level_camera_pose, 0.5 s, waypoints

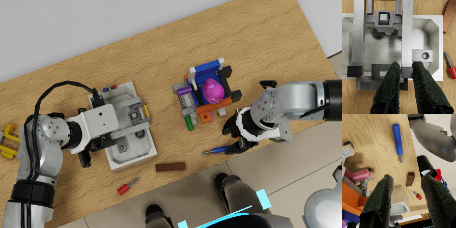R 115 831 168, -34 93 -14, 6 -13 -99, 33. L -126 832 176, 46 87 17, 33 1 -94, 12. Camera 951, 0 97 26, 100 0 0
R529708292466593486506487401033 L468708294546587517533501406012

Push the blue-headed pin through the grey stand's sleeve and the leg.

R535716294500600499520499402033 L468708294546587517533501406000
